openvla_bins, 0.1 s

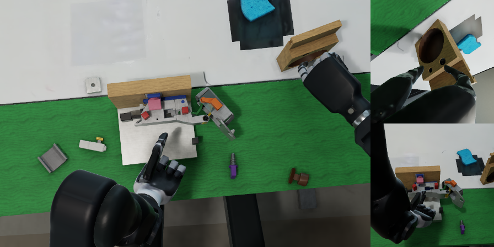R 274 -113 1102, 6 -52 85, -87 -45 -21, 35, tips 6 94 173, 8 147 188, -6 94 121, -25 98 124, -43 98 120. L -43 26 1069, 25 -96 12, -3 12 99, 21, tips 5 116 163, 5 163 167, 14 113 108, 34 116 106, 51 119 104. Camera 1218, 0 -13 -99

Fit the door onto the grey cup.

128 124 121 120 123 137 115 128 128 128 128 128 128 128 128 128 128 128 128 128 128 128 128 128 128 128 128 128 55 128 128 128 128 128 128 128 128 128 128 128 128 128 128 128
